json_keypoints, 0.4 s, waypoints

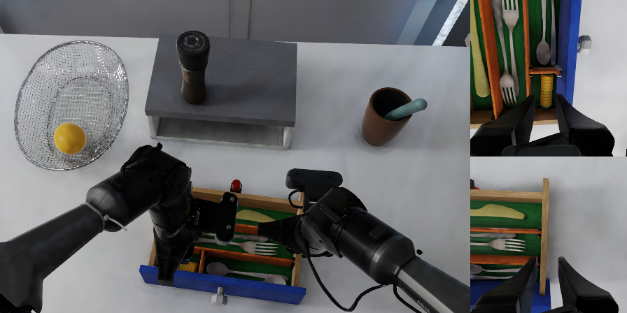R 275 -123 102, 21 -3 -98, -8 -100 1, 25. L 254 76 96, -11 -8 -99, -99 10 10, 26. Camera 5 7 861, 49 -1 -87, 2 -100 3
{"right": {"points": [249.3, -120.0, 219.0, 276.4, -100.5, 101.5, 272.9, -145.6, 102.0]}, "left": {"points": [266.8, 86.1, 214.8, 231.0, 78.4, 98.3, 276.5, 73.6, 93.7]}}

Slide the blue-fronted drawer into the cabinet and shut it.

{"right": {"points": [250.8, -116.6, 218.9, 278.3, -97.0, 101.7, 273.7, -140.9, 101.6]}, "left": {"points": [266.0, 104.4, 227.3, 243.1, 81.0, 109.6, 288.0, 89.9, 108.0]}}
